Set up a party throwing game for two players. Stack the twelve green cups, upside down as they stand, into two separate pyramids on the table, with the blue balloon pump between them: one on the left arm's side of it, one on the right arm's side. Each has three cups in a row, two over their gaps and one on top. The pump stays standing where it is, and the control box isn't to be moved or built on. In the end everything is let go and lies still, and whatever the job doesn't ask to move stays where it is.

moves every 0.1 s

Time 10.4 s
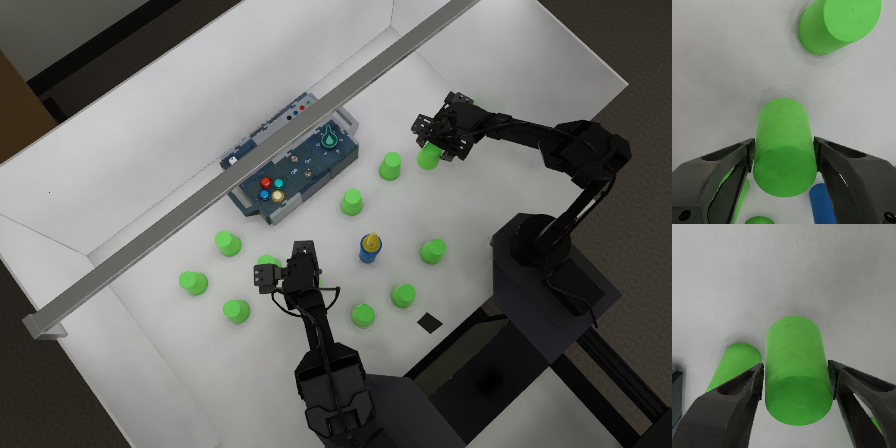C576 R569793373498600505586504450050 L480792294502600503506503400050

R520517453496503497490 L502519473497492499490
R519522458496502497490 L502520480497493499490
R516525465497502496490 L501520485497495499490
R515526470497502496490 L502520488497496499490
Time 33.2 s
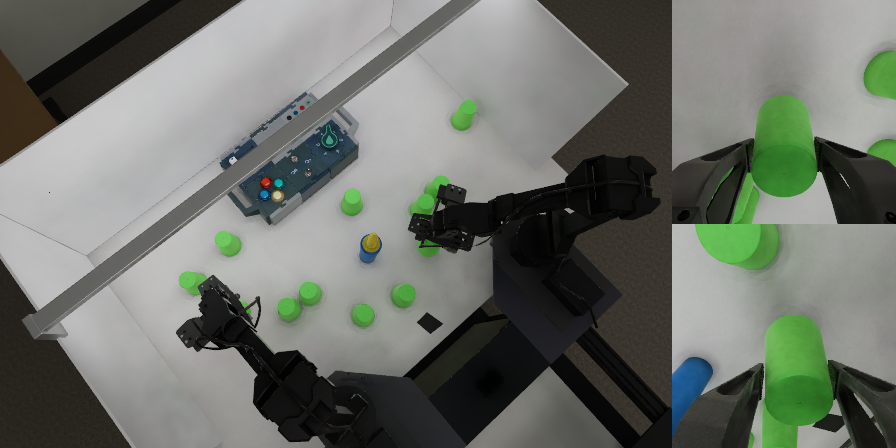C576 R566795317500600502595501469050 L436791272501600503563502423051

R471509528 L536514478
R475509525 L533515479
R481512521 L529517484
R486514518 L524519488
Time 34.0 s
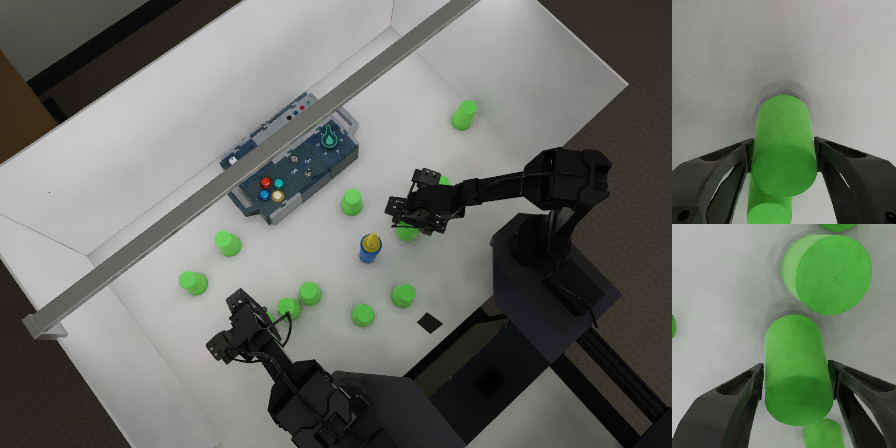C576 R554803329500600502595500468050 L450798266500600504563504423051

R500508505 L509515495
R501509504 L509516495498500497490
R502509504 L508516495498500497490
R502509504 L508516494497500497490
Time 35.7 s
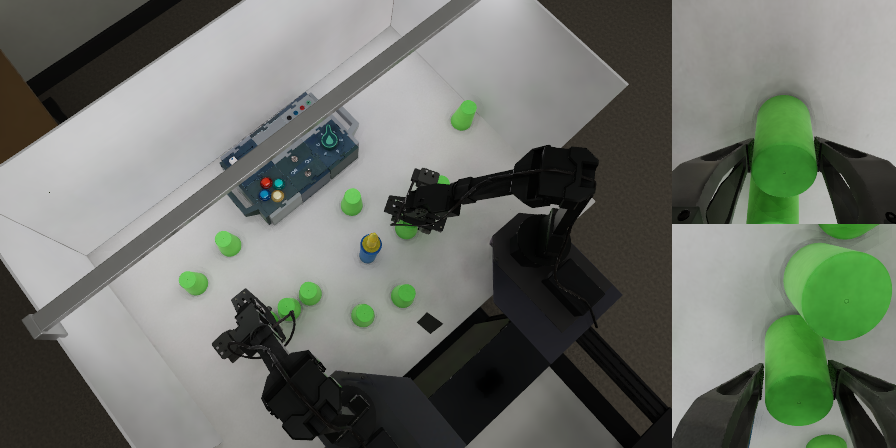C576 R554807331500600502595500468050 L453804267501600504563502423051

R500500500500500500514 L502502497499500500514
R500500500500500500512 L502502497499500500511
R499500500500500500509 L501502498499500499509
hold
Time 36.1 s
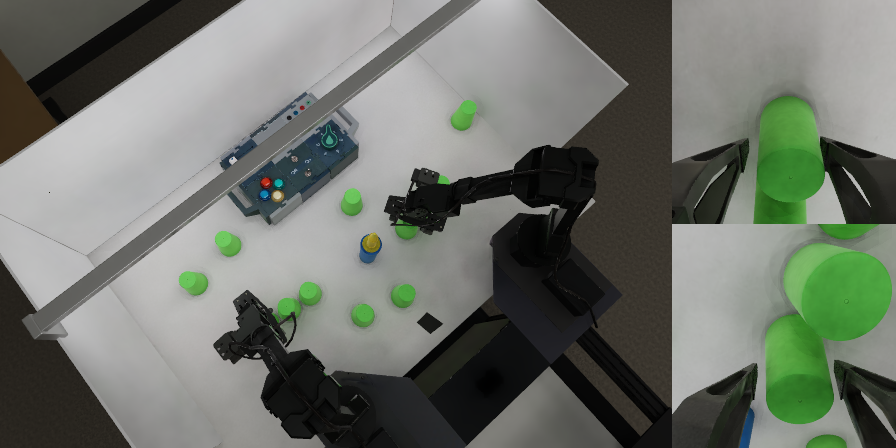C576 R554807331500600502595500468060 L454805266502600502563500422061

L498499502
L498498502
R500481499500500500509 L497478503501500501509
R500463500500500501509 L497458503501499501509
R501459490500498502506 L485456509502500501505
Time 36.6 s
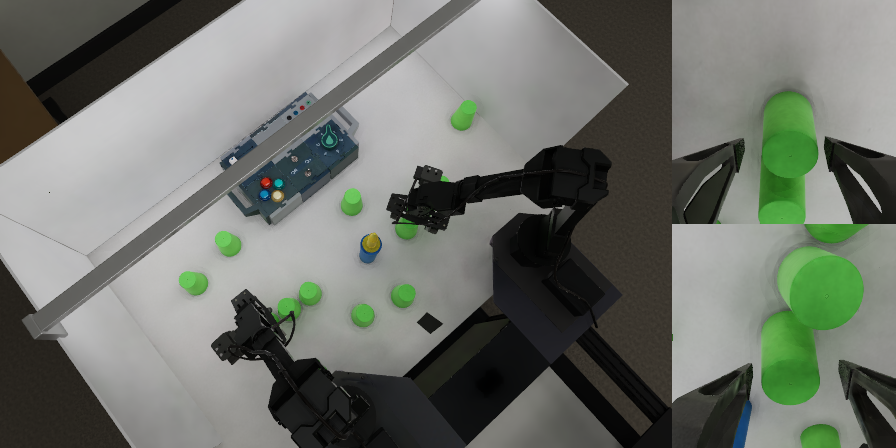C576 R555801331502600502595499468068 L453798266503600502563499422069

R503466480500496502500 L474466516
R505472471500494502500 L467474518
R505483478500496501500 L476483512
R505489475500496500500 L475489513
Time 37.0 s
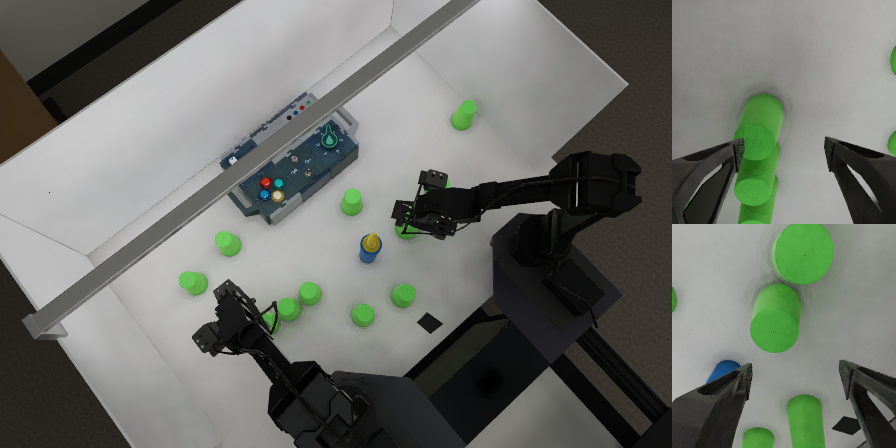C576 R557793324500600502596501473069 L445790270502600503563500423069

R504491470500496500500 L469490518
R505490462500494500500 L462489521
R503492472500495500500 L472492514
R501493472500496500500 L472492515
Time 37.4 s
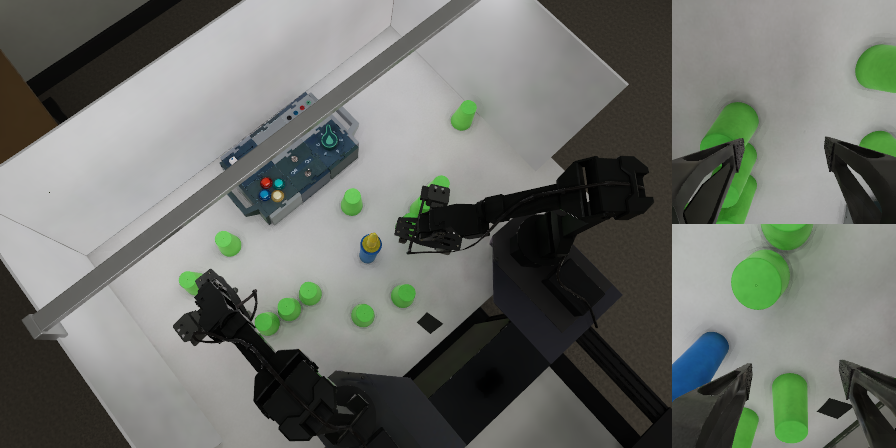C576 R558790314500600502598500478069 L435788276503600502563500423069

R499494468500497500500 L467492517
R496492461500495501500 L461490520
R495492472500495502500 L471491514
R491493472499496502500 L471492515
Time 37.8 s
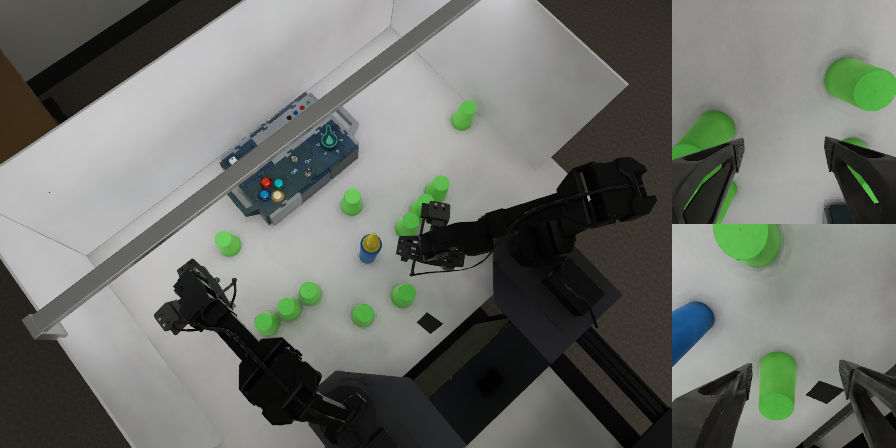C576 R559789305501600502599499483069 L426786281503600502563500423069

R487493469499496502500 L467492518
R485494461500494501500 L461492520
R489496471500495501500 L471493514
R487500475500496501500 L473495513
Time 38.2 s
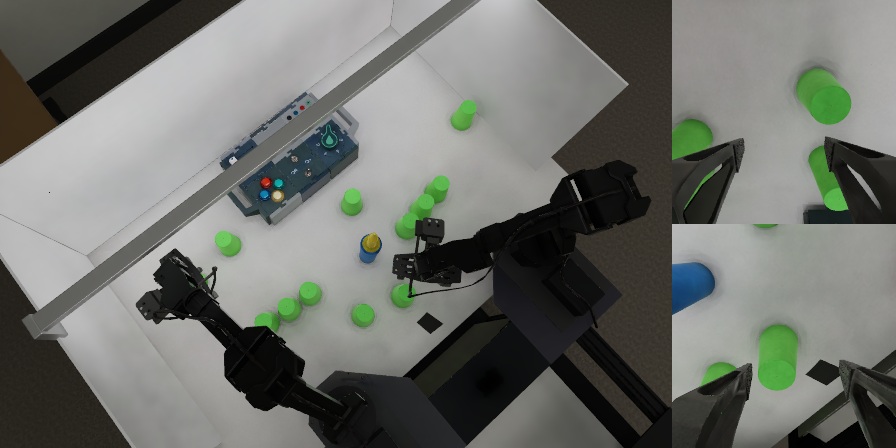C576 R555788294501600502599500488069 L415786287503600502563499423069

R485502479499498501500 L473497514
R485503478499497501500 L473497515
R487502479500497501500 L476497512
R488501483 L480495509
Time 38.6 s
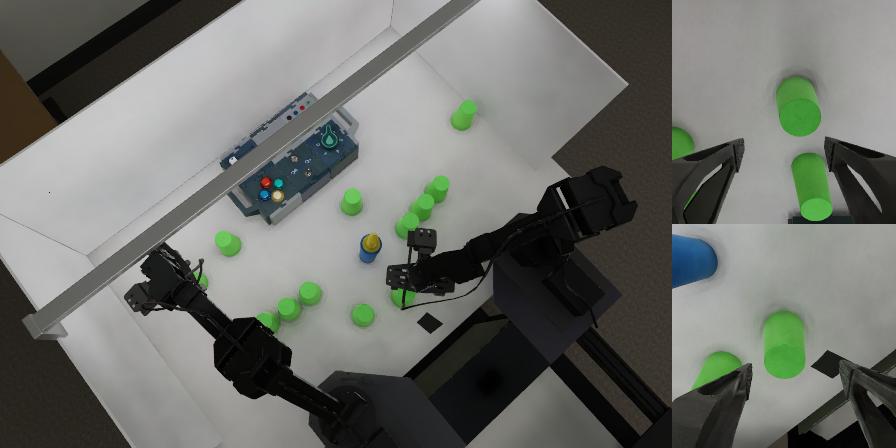C576 R552790290501600502600499491069 L409787290504600502563499423069

R491503488 L486498506
R493504492499499502500 L490499504
R494506494 L492501502
R495505494 L491500503
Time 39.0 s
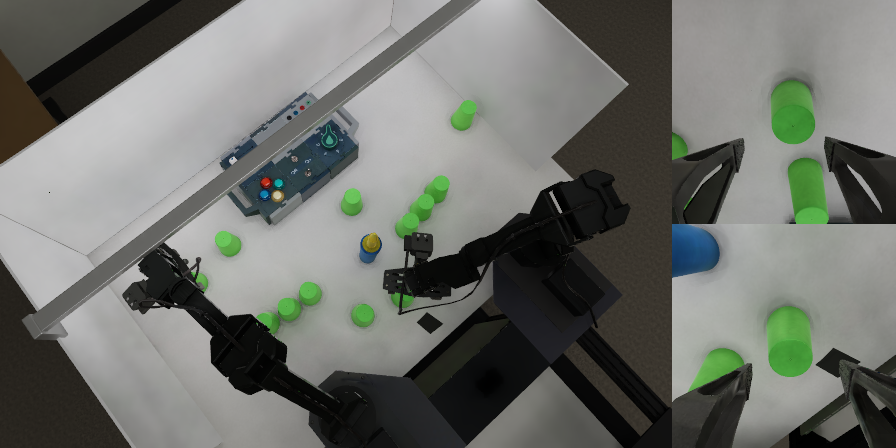C576 R551793288501600502600500492069 L407790291504600501563498423069

R496505495 L492500503
R497505495500499501500 L492500503
R498504495 L493499503
R498502496 L493496502
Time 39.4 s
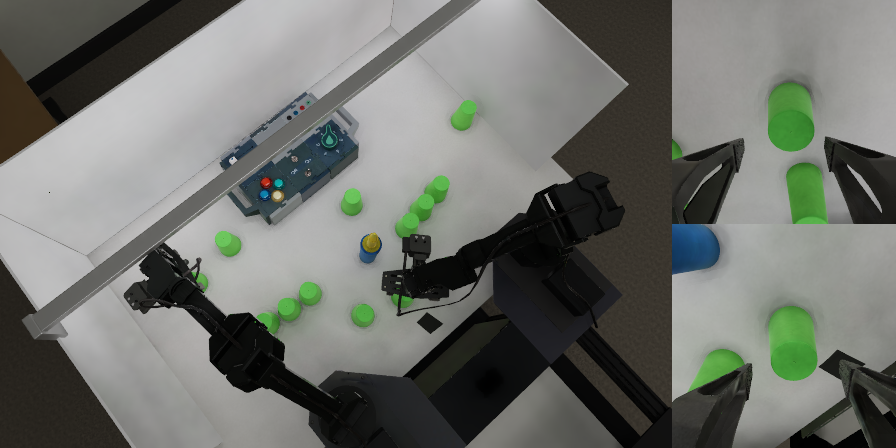C576 R550795287500600502600500492069 L407793292504600501563498423069

R499500496 L494493502
R499499496 L494493502
R499499496 L494492502
R499499496 L495493502
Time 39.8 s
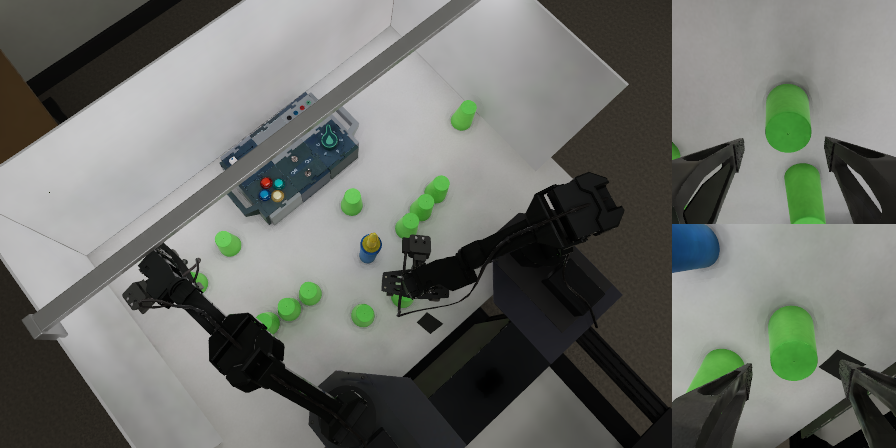C576 R550795287500600502600500493069 L406792292503600502563499423069

R499499497 L497494502
R498499498 L497495501
L498495501
L499496501
L499497500
L499497501
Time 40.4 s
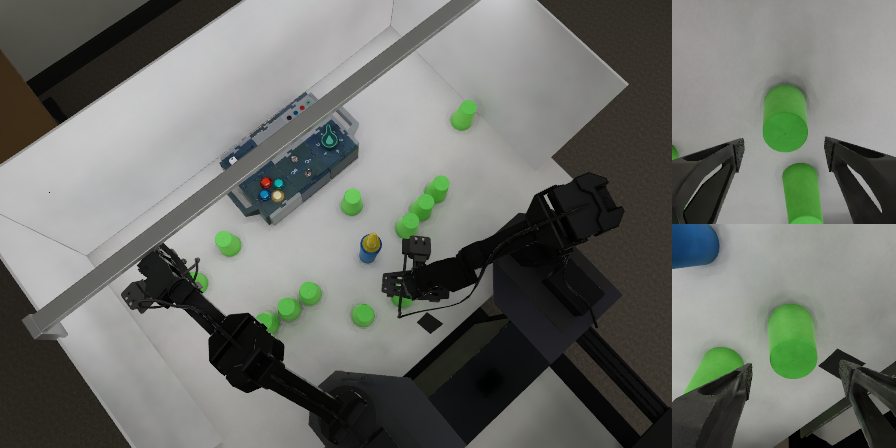C576 R550795286500600502600500493069 L405792292503600502563500423069

L499497501
L500497500
hold
hold
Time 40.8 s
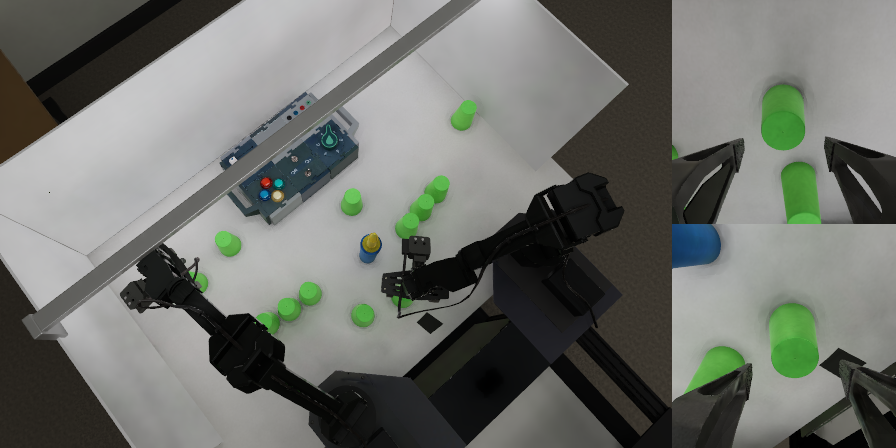C576 R550795286500600502600501493069 L405791292502600503563501423069

hold
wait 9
R501512500 L501516499
R501523500 L501529498
R502531501 L502537498
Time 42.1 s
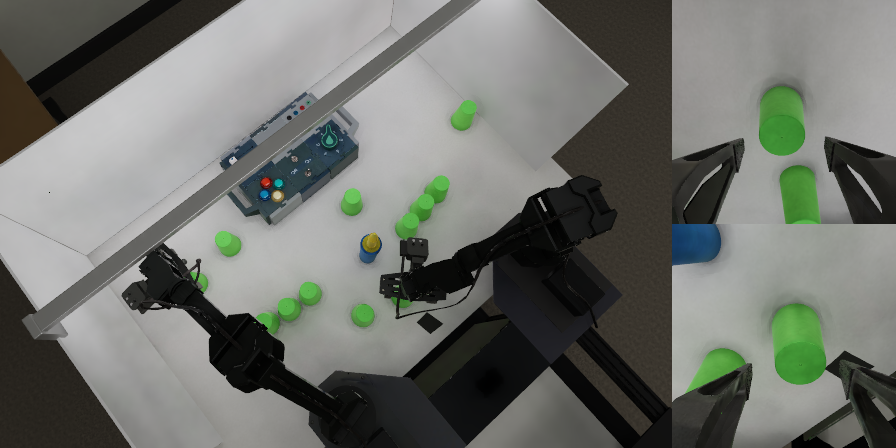C576 R549799286499600502600502493069 L405794292501600504563503423069

R504534502 L502542498
R504526502 L502534499
R505518502 L503526498
R506510502 L503517498
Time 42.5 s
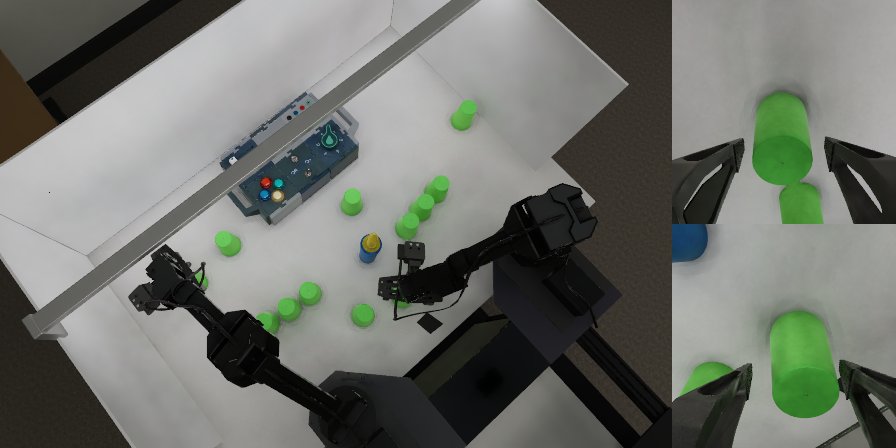C576 R548807286498600502600502493069 L404802292501600504563503423069

R506505503 L503513498
R505502503 L502511498
R505502503 L503510498
R505502502 L502507499
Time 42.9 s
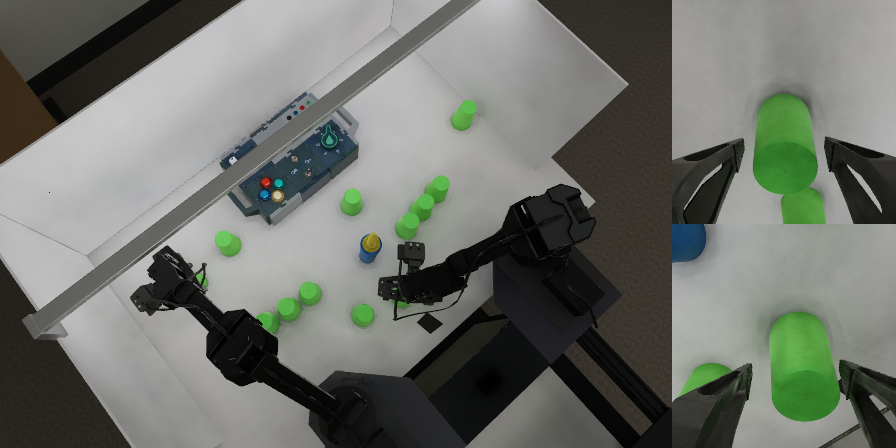C576 R548807286498600502600502493069 L405804292501600503563502423069

R505502502500500499460 L501504500499500500460
R505502502500500499460 L501502500499500500460
R502501501500500499460 L501501500500500500460
R500500500500500500460 L501501501500500500460
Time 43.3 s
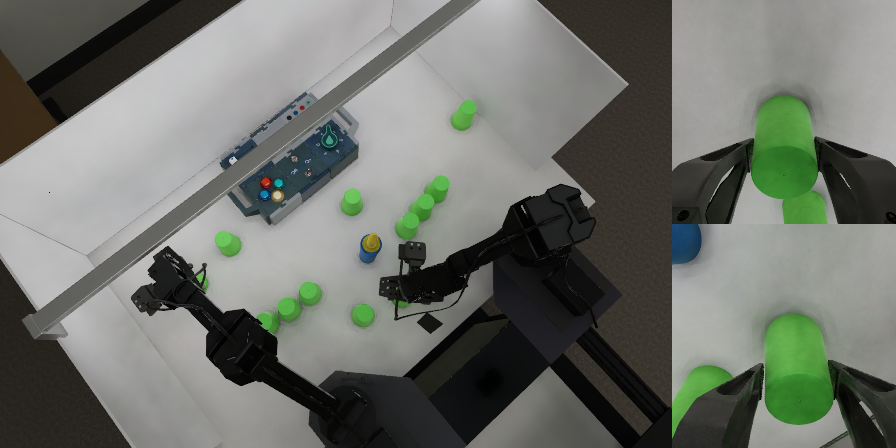C576 R549808286499600502600501493050 L405805292502600503563501422051

R501500501500500500460 L501500501500500500460
R501501501500500500460 L501500501500500500460
R500488500 L499486501
R500476500 L499472502
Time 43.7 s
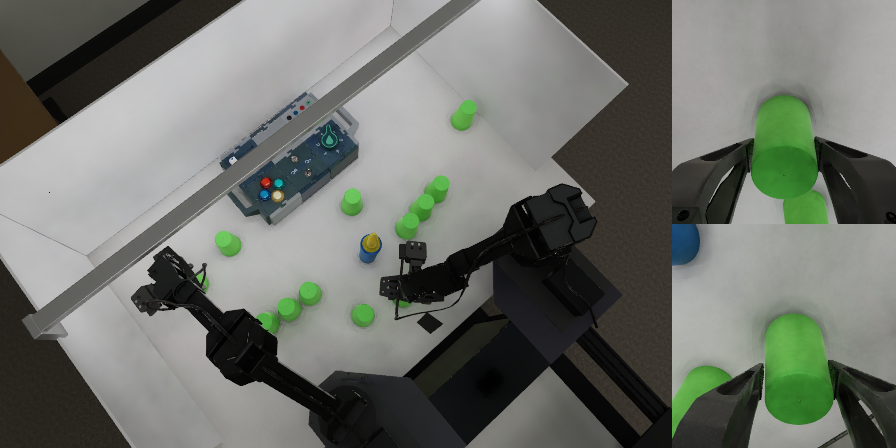C576 R550806286500600502600500493050 L406805291503600502563499422051

R500464502500501500490 L501459502
R499459503499503501490 L500448504502500502490
R496470501 L497459505502500503490
R494483500 L496474505502500503490
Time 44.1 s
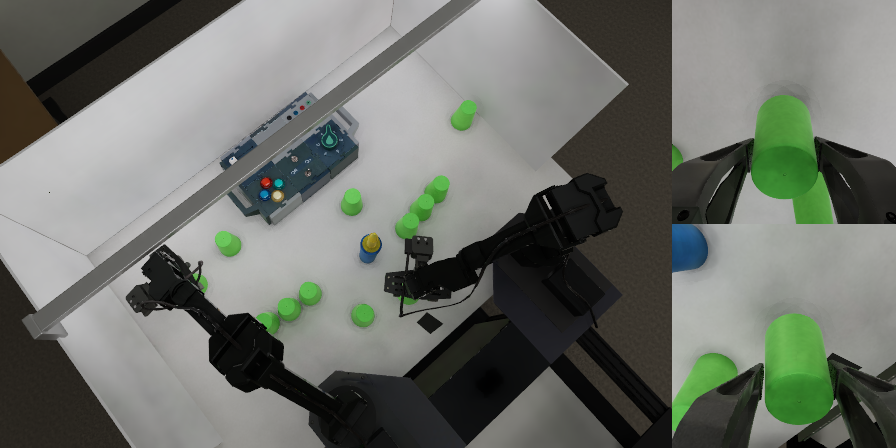C576 R552797287501600502600499492050 L407795290504600501563498422051

R493491500 L496485504502500502490
R492493500 L496486506502500503490
R492494500 L495486505502500503490
R492494500 L496486505502500503490
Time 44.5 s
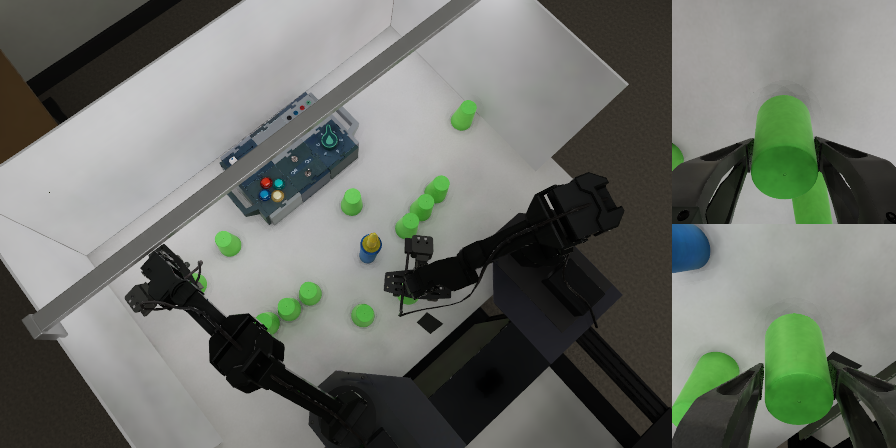C576 R551796287501600502600500492050 L407794290503600501563499422051

R494495500 L496489505
R496497500 L498493503
R498498499 L499497501
L499499501
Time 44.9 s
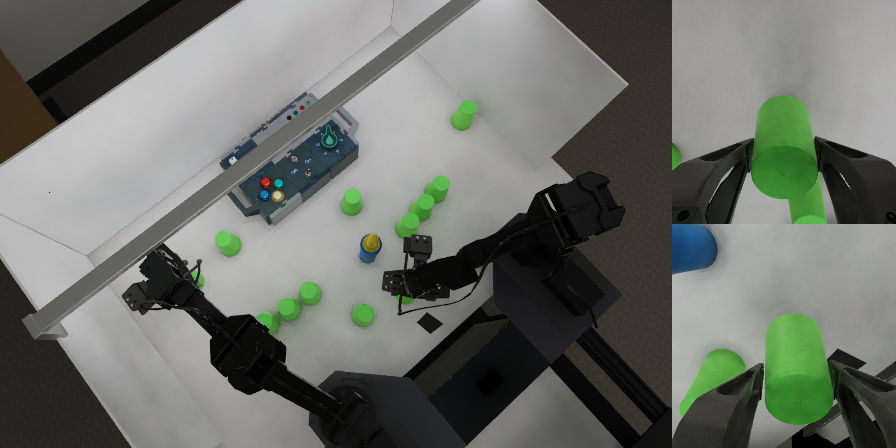C576 R550795287499600501600501491050 L406791291502600502563501422051

L500499501
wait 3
R505495512500503500490 L514495495
R510489523500506500490 L526489490
R512492523501506499490 L526491490
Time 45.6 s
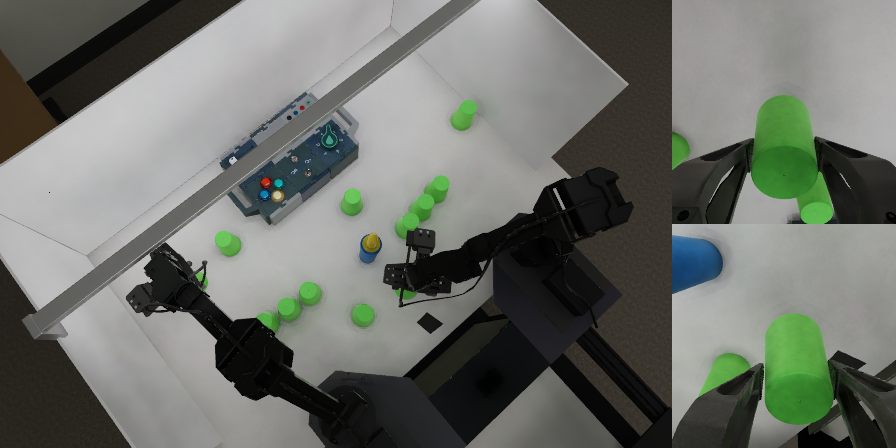C576 R551792291498600501599502486050 L410788290501600503563502422051

R514492526501506498490 L529494488
R517492529501507498490 L534495484
R518490535500509498490 L538492483
R518490536500509498490 L539493483
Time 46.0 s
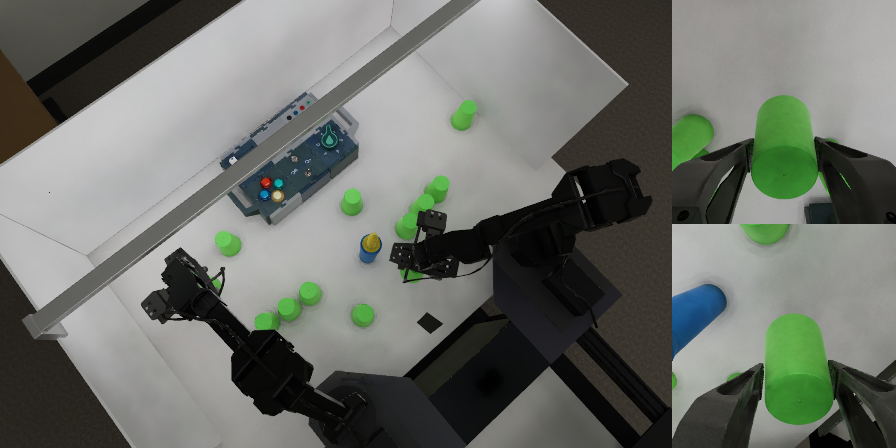C576 R554788299498600501597502477050 L419784287500600504563503423051

R518490536501508498490 L541494482
R518491535501508498490 L540495482
R516491535500508498490 L540495482
R515492535500508497490 L541496482
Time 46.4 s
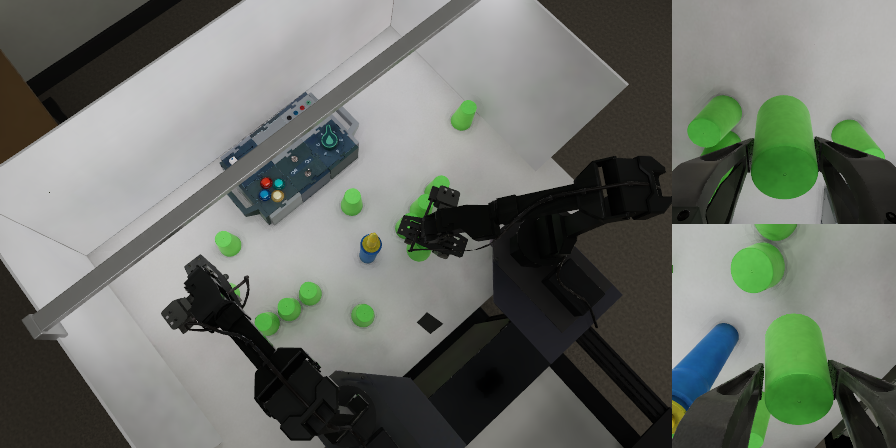C576 R558782311497600502594503466050 L432778282500600504563503423051

R514492535500509497490 L541497481498500497490
R511494535500509497490 L541498481498500497490
R508495536500508498490 L543500481498500497490
R504495537500508499490 L542501481498500497490
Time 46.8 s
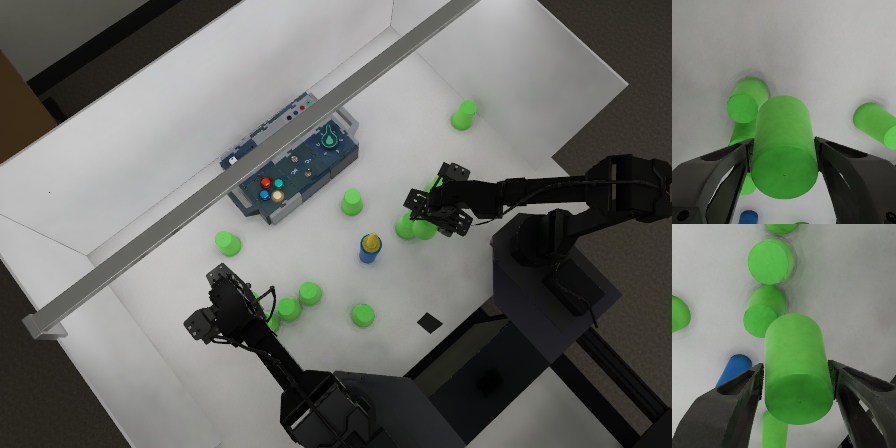C576 R561779325499600502589501454050 L447773276499600505563504422051

R502497524500505499490 L529504487498500497490
R498503519500505499490 L525512488497500497490
R495508517500504499490 L526518487497499497490
R495511519500504499490 L526518488497500497490
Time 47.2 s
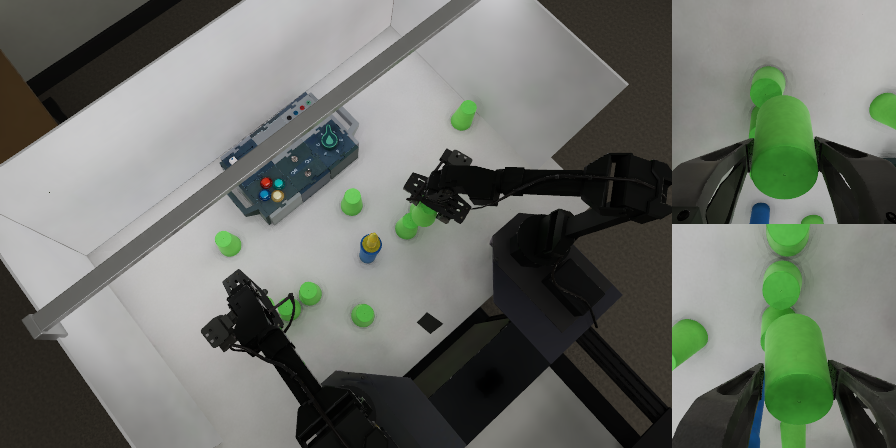C576 R561779332499600502585501448050 L455773273499600506563505423051

R496511517500504499490 L523517489497500497490
R497509511 L516515490497500497490
R498510506 L510517493497500497490
R498512503 L506520494496500497490
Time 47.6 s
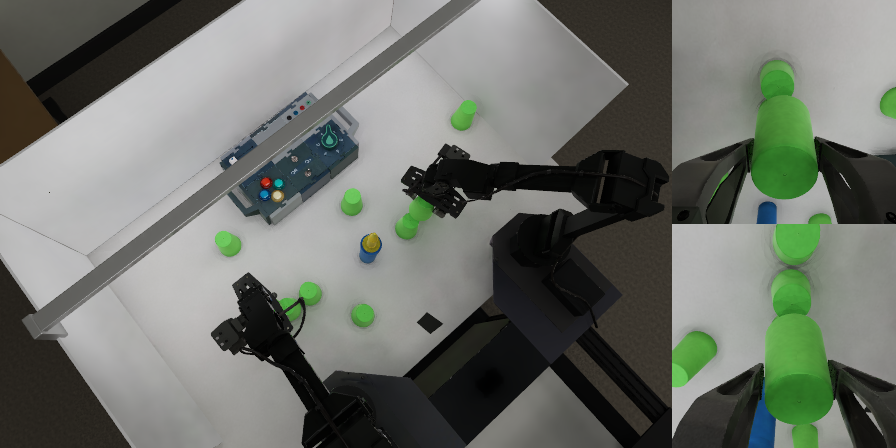C576 R560781335499600502583502445050 L459775272499600506563505422051

R499513502 L505521495496499497490
R500513501499500498490 L505522495496500497490
R501513501 L505523494496500497490
R502513500 L505522494496500496490
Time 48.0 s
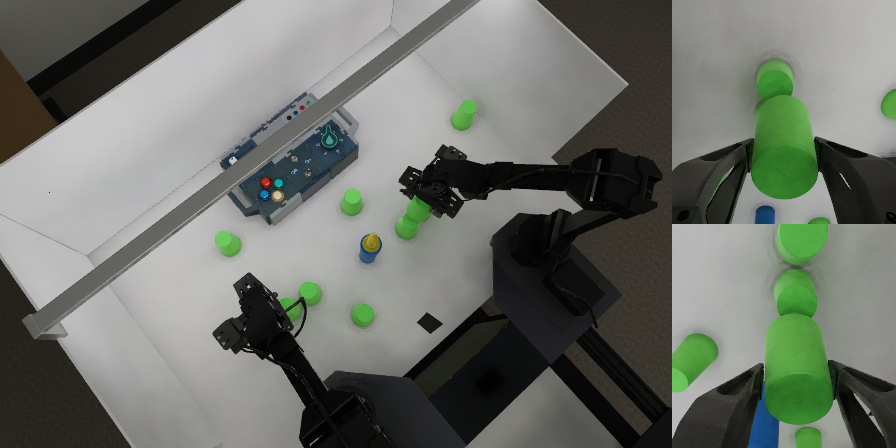C576 R558783336499600502583502444050 L458778273499600507563506423051

R502512500 L506521493496500496490
R503509499 L506518493496500496490
R504508499 L506516493496500496490
R504507498 L506515493496500496490
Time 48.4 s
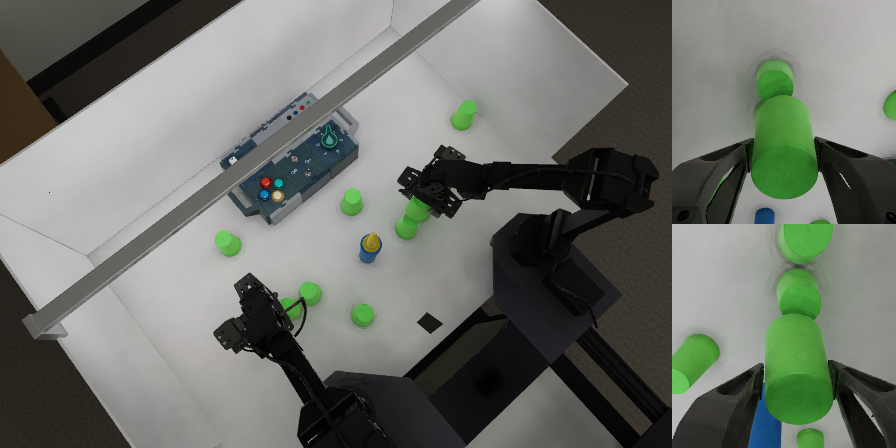C576 R558784336499600502583502444050 L459779273499600507563506423051

R505507498 L505514493496500497490
R505507498 L505514493496500497490
R505507498 L506514493496500496490
R504505499 L505510494497500497490
R503503499 L502505497
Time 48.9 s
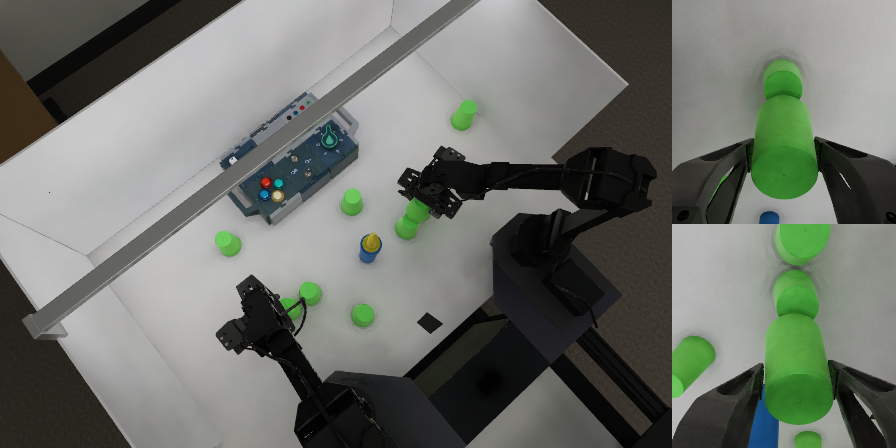C576 R559785336500600502583501445050 L460782271501600504564502423051

R502502499 L501503498
R502502500
hold
hold
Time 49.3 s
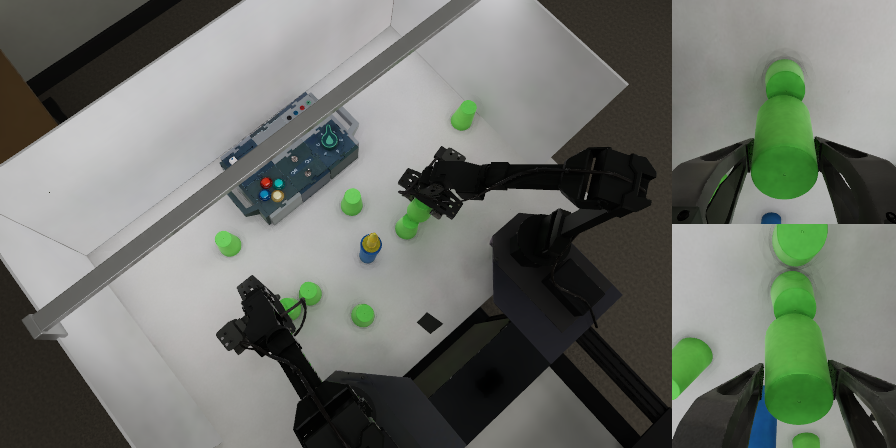C576 R559786336501600501583500445050 L460783271502600503563501423051

hold
hold
R499499500501500500514 L500500500500500500514
R500500500500500500512 L500500500500500500511
R499500500500500500510 L500500500500500500509
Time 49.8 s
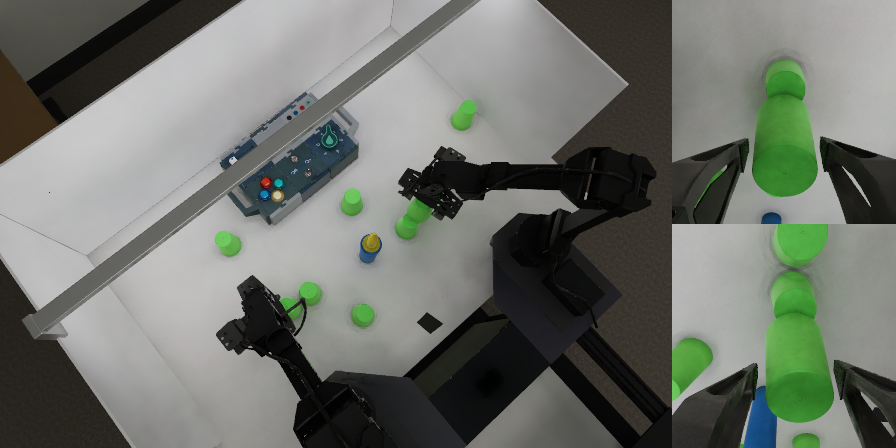C576 R559786336501600502583500445060 L460783271502600503563501423061

hold
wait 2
R499483500500500500509 L500480500500500500509
R500466500500500500509 L499461500499500500509
R488455503501495502505 L487453516501500501505
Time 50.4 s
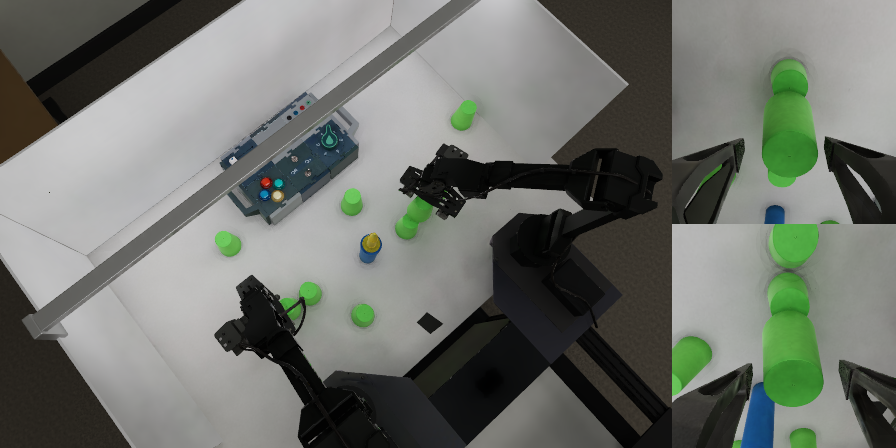C576 R560780336502600501584499445069 L460776271503600502563499422069

R478454505501491502500 L476456530
R468470507501489502500 L471474536
R464485507500489502500 L471488536
R462496507500489502500 L471497535
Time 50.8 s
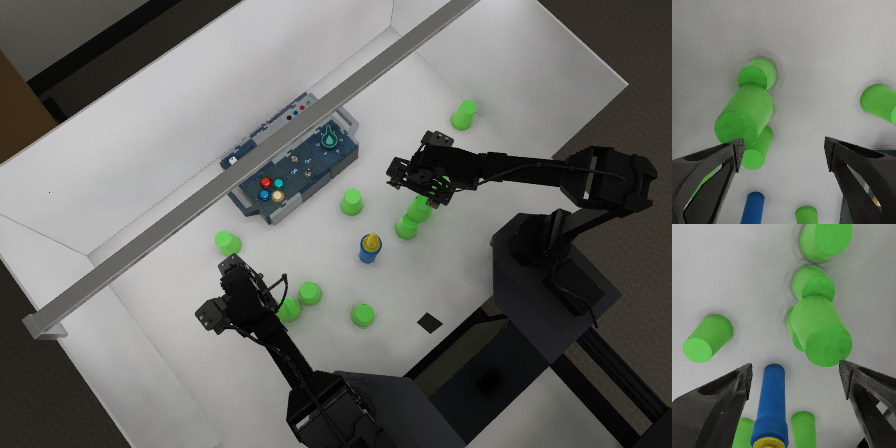C576 R550772339501600501589499455069 L452769282502600502563500422069

R461501508500490502500 L470500536
R461503508501490501500 L470502535
R462505506501490501500 L470502535
R474501503501493502500 L480499524
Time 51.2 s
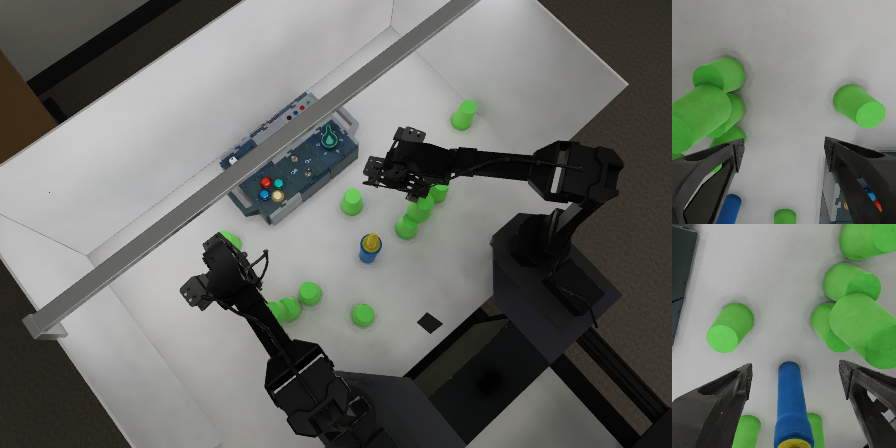C576 R539775343502600501594499465069 L443771293503600502563500423069

R474502504501493502500 L480500524
R469504506501491502500 L476502528
R464508507501489502500 L472505533
R474503504501493502500 L480500523
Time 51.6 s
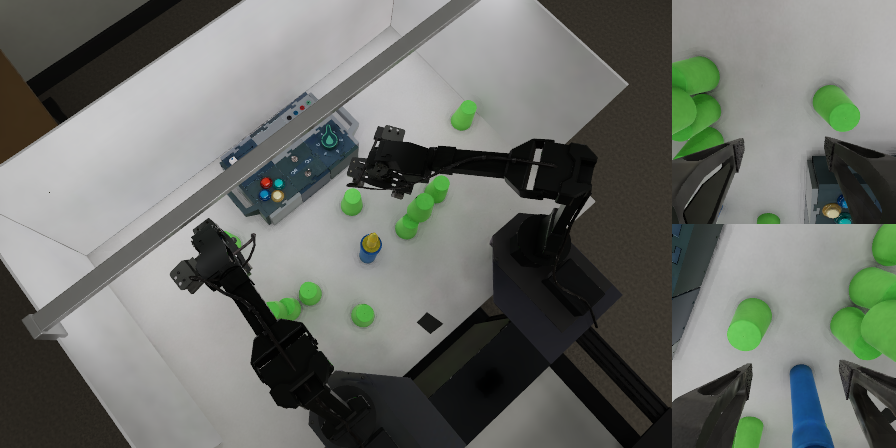C576 R530779345502600501596499473069 L436775301503600502563499423069

R476505503501493502500 L480501523
R472509505501491502500 L477504527
R468513505501490502500 L473508531
R472514504501490503500 L476512528
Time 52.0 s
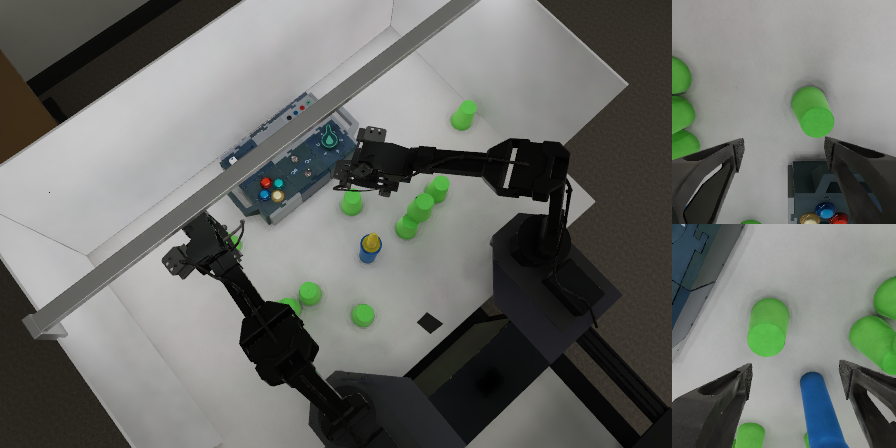C576 R523785348502600501598498482069 L429780310503600501563499423069

R479514502501491503500 L480513522
R483511502501493503500 L485510518
R486507501501495503500 L486505515
R488503500501496502500 L489501512
